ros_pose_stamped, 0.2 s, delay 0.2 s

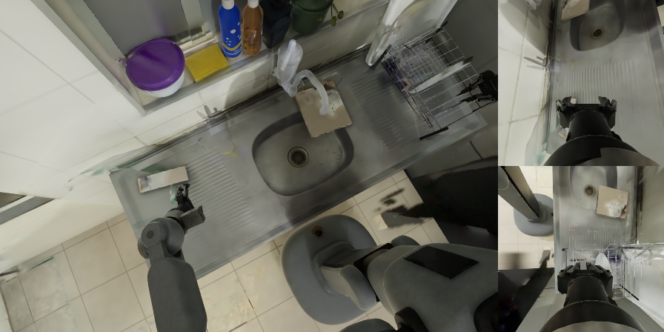R 393 -478 226, 13 6 -99, 99 -1 13, 18. L 521 456 116, 36 -29 -89, -93 0 -38, 87. Camera 362 340 1076, 17 -10 -98, -46 -89 1
right_pose: {position: {x: 0.3927, y: -0.4775, z: 0.2262}, orientation: {x: 0.708, y: 0.702, z: 0.070, w: 0.024}}
right_gripper: {position: 0.0179}
left_pose: {position: {x: 0.5208, y: 0.4556, z: 0.1158}, orientation: {x: -0.668, y: 0.705, z: -0.235, w: 0.033}}
left_gripper: {position: 0.0868}

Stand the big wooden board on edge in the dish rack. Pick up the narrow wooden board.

right_pose: {position: {x: 0.3954, y: -0.4376, z: 0.2593}, orientation: {x: 0.705, y: 0.702, z: 0.097, w: 0.038}}
right_gripper: {position: 0.0185}
left_pose: {position: {x: 0.5346, y: 0.4643, z: 0.1080}, orientation: {x: -0.667, y: 0.719, z: -0.187, w: 0.055}}
left_gripper: {position: 0.0875}
